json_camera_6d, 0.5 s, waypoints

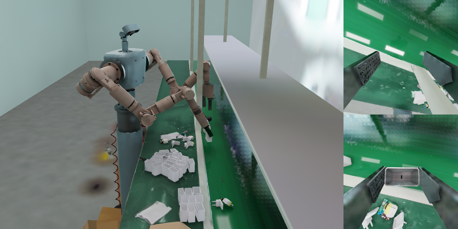R 237 115 1947, 49 78 39, 16 36 -92, 56. L 266 -57 2324, 6 94 32, 37 28 -89, 82. Camera 873, 0 -94 -34
{"right": {"position": [0.237, 0.115, 1.947], "rotation": [0.858, -0.512, -0.047, 0.164, 0.357, -0.920], "gripper": 0.056}, "left": {"position": [0.266, -0.057, 2.324], "rotation": [0.927, -0.173, 0.333, 0.370, 0.281, -0.885], "gripper": 0.082}}

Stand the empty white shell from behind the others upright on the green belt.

{"right": {"position": [0.246, 0.136, 2.011], "rotation": [0.862, -0.496, -0.104, 0.090, 0.352, -0.931], "gripper": 0.051}, "left": {"position": [0.266, -0.057, 2.324], "rotation": [0.927, -0.173, 0.333, 0.371, 0.281, -0.885], "gripper": 0.082}}
